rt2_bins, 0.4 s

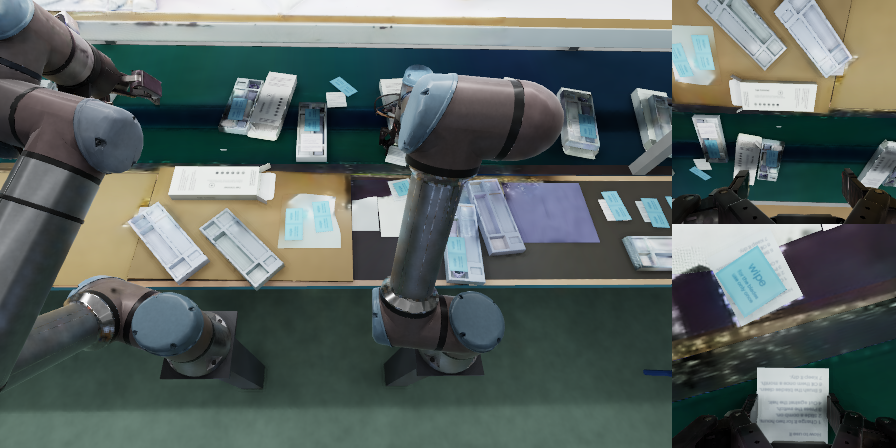R 602 -243 7, 0 0 -100, 29 96 0, 69. L 375 367 436, 50 0 -86, -2 100 -1, 88. Camera -175 -5 930, 49 -3 -87, -1 -100 2

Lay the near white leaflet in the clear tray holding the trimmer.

0 127 128 143 128 128 128 90 128 128 128 128 128 128 0
